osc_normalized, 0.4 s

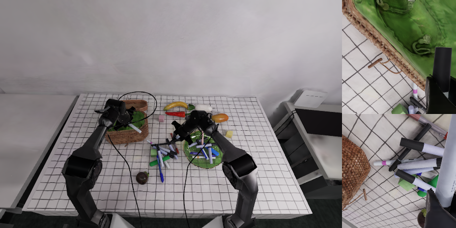R 367 -34 150, 1 42 -91, -70 -65 -31, 15. L 436 225 187, 31 -1 -95, 79 -56 26, 15. Camera -65 10 894, 63 -2 -78, 1 -100 3

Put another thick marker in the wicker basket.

[0.032, 0.240, 0.031, 0.285, -0.116, 0.327, 1.00, 0.288, 0.170, -0.109, 0.045, -0.035, 0.050, 1.00]
